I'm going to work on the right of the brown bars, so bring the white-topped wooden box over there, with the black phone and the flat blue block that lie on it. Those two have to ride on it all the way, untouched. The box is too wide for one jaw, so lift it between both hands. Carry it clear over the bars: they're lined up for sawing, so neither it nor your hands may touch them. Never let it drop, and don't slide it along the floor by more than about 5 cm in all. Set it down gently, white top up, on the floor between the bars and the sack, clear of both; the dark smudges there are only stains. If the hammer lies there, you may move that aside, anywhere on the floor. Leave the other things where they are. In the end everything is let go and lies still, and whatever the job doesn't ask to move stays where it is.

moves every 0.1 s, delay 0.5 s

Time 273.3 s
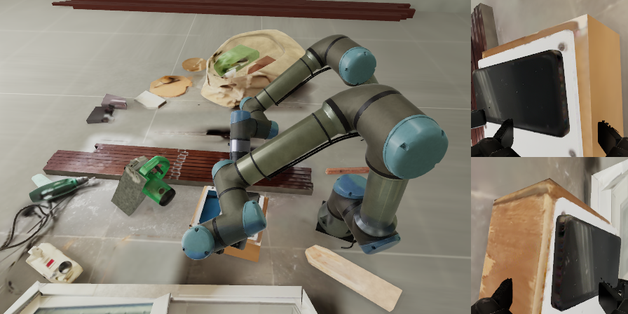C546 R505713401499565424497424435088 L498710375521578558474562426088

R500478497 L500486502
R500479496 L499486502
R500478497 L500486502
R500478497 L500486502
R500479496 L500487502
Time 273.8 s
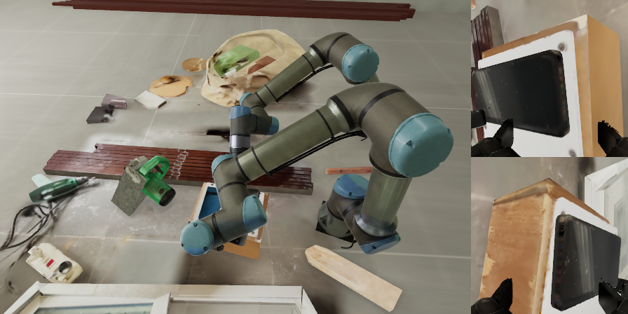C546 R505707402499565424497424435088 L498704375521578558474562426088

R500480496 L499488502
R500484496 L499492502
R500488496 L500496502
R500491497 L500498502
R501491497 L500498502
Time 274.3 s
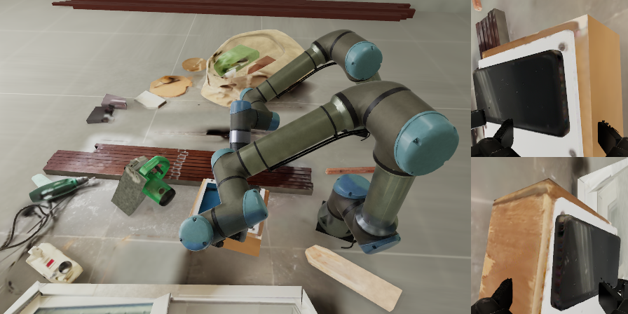C546 R505702401499565424497424435088 L498699375521578558474562426088

R501491497 L500499502
R501491497 L500499502
R501491497 L500499502
R501491497 L500499502
R501491497 L500499502
R501491497 L500499502
R501491497 L500499502
R501491497 L500499502
R501491497 L500499502
R501491498 L500498504
R500490500 L500497506
R500489503 L500496509
R501489505 L501496511
R502489507 L500496513
R501488507 L500495513
R501488508 L500495514
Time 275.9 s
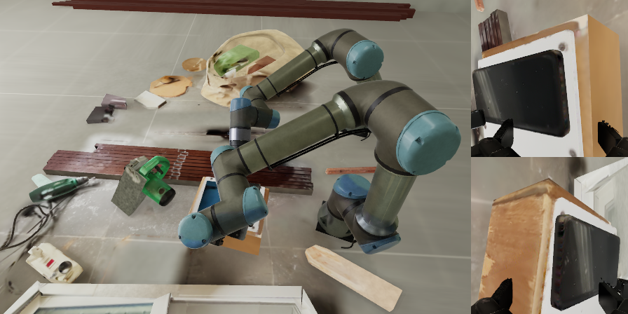C546 R505700402499565424497424435088 L498698375521579558474562426088

R501488507 L500495513
R501489508 L500496514
R501489507 L500496514
R501489508 L500496514
R501489507 L500496514
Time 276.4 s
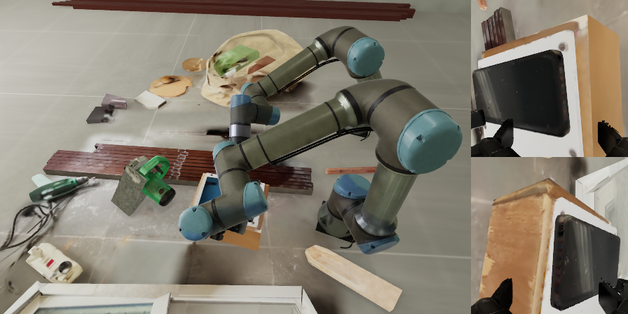C546 R505699406498565424497424435088 L498696380521579558474562426088

R501489508 L500495514
R502489508 L501496514
R502489508 L501496514
R501490508 L500497514
R501490507 L500496514
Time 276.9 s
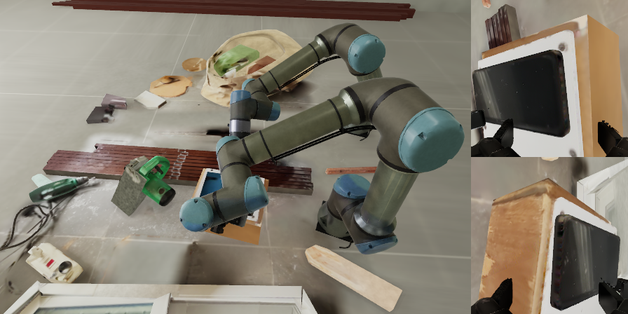C546 R505698411498565424497424435088 L498695385521579558474562426088

R501490508 L500496514
R501490507 L500496514
R501491508 L500497514
R501491508 L500497514
R502491508 L501497514
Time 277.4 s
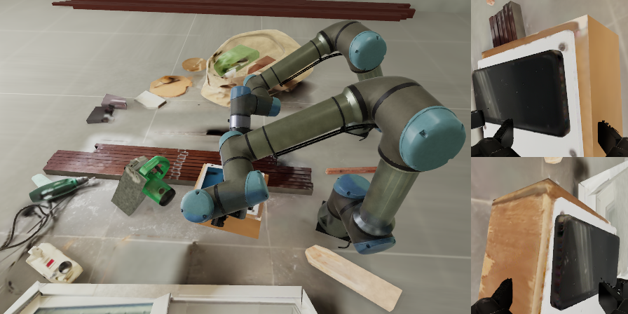C546 R505697416498565424497424435088 L498694389521579558474562426088

R501491508 L500497514
R501491508 L500498514
R501491508 L500498514
R502492508 L501498514
R501492507 L501497514
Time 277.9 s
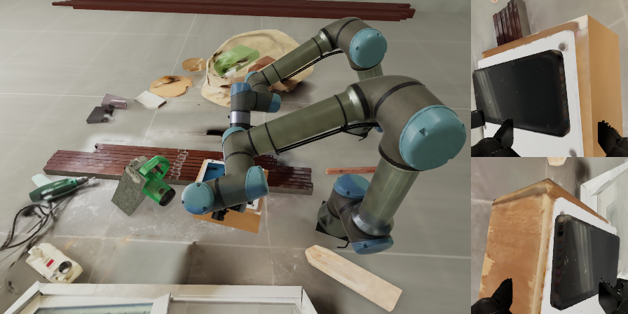C546 R505696421498565424497424435088 L498693394521579558474562426088

R501492508 L500497514
R501492508 L500497514
R502492508 L500498514
R501492508 L500498514
R501492508 L500498514
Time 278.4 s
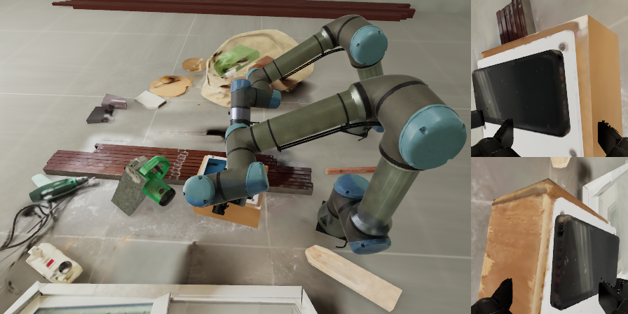C546 R505696426498565424497424435088 L498693399521579558474562426088

R501493508 L500498514
R501493508 L501498514
R501493507 L501499514
R501492507 L500498513
R501492504 L500498510
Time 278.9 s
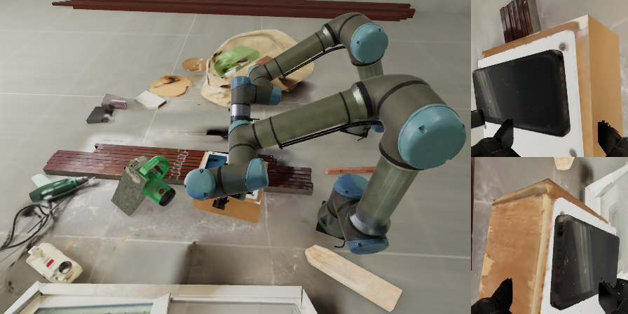C546 R505695431499565424497424435088 L498693404521579558474562426088

R501492503 L500498510
R501493503 L500498509
R501493504 L500498510
R501493501 L500498508
R501493501 L500498508
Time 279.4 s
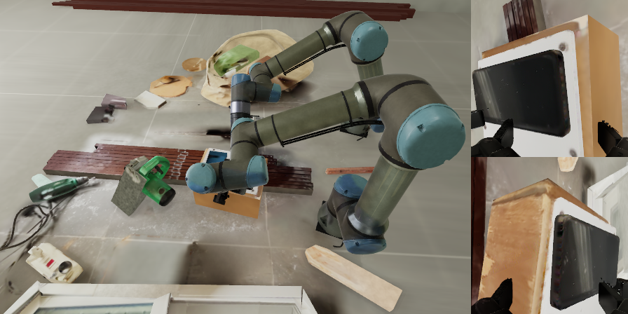C546 R506695435498565424497424435088 L498693408521579558474562426088

R501493501 L500498508
R501493502 L501498509
R501493502 L501498508
R501492501 L500497507
R501492500 L500497507
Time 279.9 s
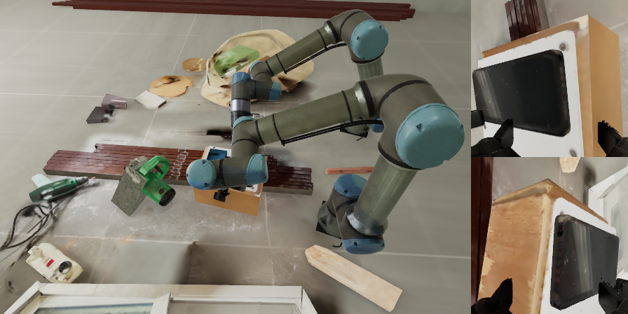C546 R506696437498565424497424435088 L498693411521579558474562426088

R501493500 L500498506
R501493500 L500498506
R501493500 L500498506
R501493500 L500498506
R501493500 L500498506
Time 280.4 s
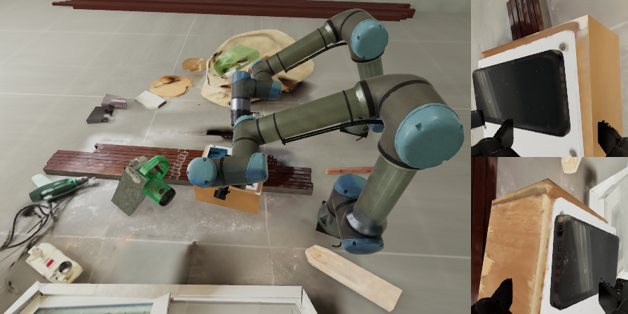C546 R506695439499565424497424435088 L499693413521579558474562426088

R501493500 L500498506
R500493499 L500498505
R500493499 L500498505
R500493499 L500498506
R500493500 L500498506
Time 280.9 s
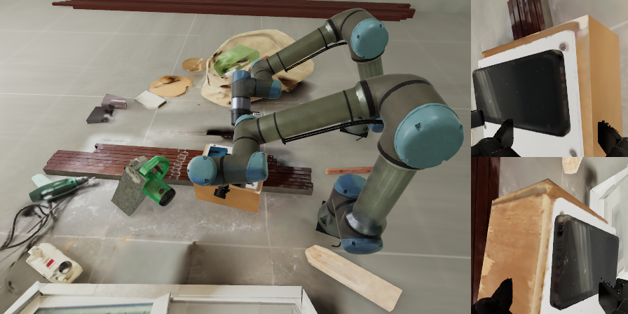C546 R506696440499565424497424435088 L499693414521579558474562426088

R501493500 L500498506
R501492500 L500497506
R501493499 L500497506
R501493498 L500498504
R501493497 L500498503
